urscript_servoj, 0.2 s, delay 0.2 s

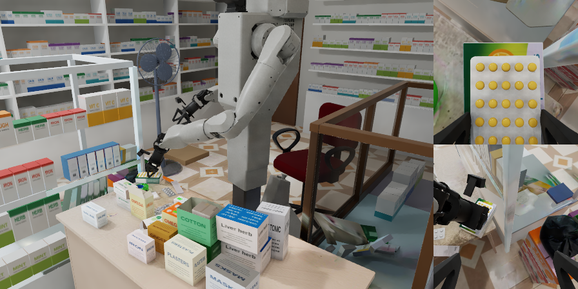R joints 55 -1 -11 140 -14 -32 -7, 266 -316 287, 78 -16 -61, -21 -98 0, 89. L joints 37 0 -86 -61 75 35 -37, 464 -257 46, 33 -26 -91, -61 -79 1, 64. Torso joints -145. Base. Head 0 66. Camera 1076 1319 813, -52 -78 -34, -83 55 0
servoj([0.9657, -0.0237, -0.1926, 2.4383, -0.2440, -0.5643, -0.1195]) # right
rq_move(2) # right
servoj([0.6397, 0.0062, -1.5063, -1.0722, 1.3142, 0.6161, -0.6427]) # left
rq_move(74) # left
set_torso([-0.145])
set_base([0.000, 0.000, 0.0000])
set_head([0.0005, 1.1557])

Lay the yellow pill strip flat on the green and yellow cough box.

servoj([0.6397, 0.0031, -1.5063, -1.0722, 1.3073, 0.6140, -0.6404]) # left
rq_move(1) # left
